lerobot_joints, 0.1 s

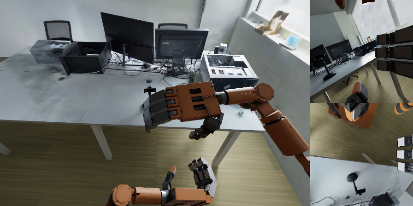R joints 151 -66 -128 -77 125 71 -83, 436 -100 302, 23 -14 -96, -70 -71 -7, 114, tips -129 -30 147, -226 -162 112, -204 -195 108, -176 -221 95. L joints -76 -105 -59 85 -51 -53 2, 371 -120 86, 98 18 -1, 17 -89 42, 61, tips -134 57 131, -155 126 130, -129 152 129, -104 177 117. Torso joints 599. Base. Camera 82 2 764, 73 0 -68, 0 -100 1
{"right_j1.pos": 150.6, "right_j2.pos": -66.4, "right_j3.pos": -128.0, "right_j4.pos": -76.6, "right_j5.pos": 125.0, "right_j6.pos": 70.6, "right_j7.pos": -82.7, "right_grip.pos": 100, "right_thumb_x.pos": -128.7, "right_thumb_y.pos": -29.8, "right_thumb_z.pos": 147.5, "right_index_x.pos": -225.6, "right_index_y.pos": -161.9, "right_index_z.pos": 111.5, "right_middle_x.pos": -203.6, "right_middle_y.pos": -194.7, "right_middle_z.pos": 107.9, "right_ring_x.pos": -176.1, "right_ring_y.pos": -220.9, "right_ring_z.pos": 95.3, "left_j1.pos": -75.6, "left_j2.pos": -104.7, "left_j3.pos": -59.3, "left_j4.pos": 85.0, "left_j5.pos": -50.7, "left_j6.pos": -53.4, "left_j7.pos": 2.0, "left_grip.pos": 51, "left_thumb_x.pos": -133.7, "left_thumb_y.pos": 56.6, "left_thumb_z.pos": 131.1, "left_index_x.pos": -154.7, "left_index_y.pos": 126.0, "left_index_z.pos": 129.9, "left_middle_x.pos": -128.6, "left_middle_y.pos": 152.0, "left_middle_z.pos": 128.7, "left_ring_x.pos": -104.2, "left_ring_y.pos": 177.4, "left_ring_z.pos": 117.2, "t1.pos": 599.1, "forward.pos": 0.0, "left.pos": 0.0, "turn_left.pos": 0.0}

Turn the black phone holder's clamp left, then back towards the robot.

{"right_j1.pos": 150.6, "right_j2.pos": -66.4, "right_j3.pos": -128.0, "right_j4.pos": -76.6, "right_j5.pos": 125.0, "right_j6.pos": 70.6, "right_j7.pos": -82.7, "right_grip.pos": 100, "right_thumb_x.pos": -128.9, "right_thumb_y.pos": -30.0, "right_thumb_z.pos": 147.3, "right_index_x.pos": -225.4, "right_index_y.pos": -161.8, "right_index_z.pos": 111.9, "right_middle_x.pos": -202.9, "right_middle_y.pos": -194.3, "right_middle_z.pos": 108.7, "right_ring_x.pos": -176.0, "right_ring_y.pos": -220.8, "right_ring_z.pos": 95.4, "left_j1.pos": -75.6, "left_j2.pos": -104.7, "left_j3.pos": -59.4, "left_j4.pos": 85.0, "left_j5.pos": -50.7, "left_j6.pos": -53.4, "left_j7.pos": 2.0, "left_grip.pos": 50, "left_thumb_x.pos": -133.6, "left_thumb_y.pos": 56.7, "left_thumb_z.pos": 131.1, "left_index_x.pos": -155.0, "left_index_y.pos": 126.3, "left_index_z.pos": 129.8, "left_middle_x.pos": -129.0, "left_middle_y.pos": 152.4, "left_middle_z.pos": 128.6, "left_ring_x.pos": -104.5, "left_ring_y.pos": 177.7, "left_ring_z.pos": 117.1, "t1.pos": 599.1, "forward.pos": 9.7, "left.pos": 3.2, "turn_left.pos": 0.0}
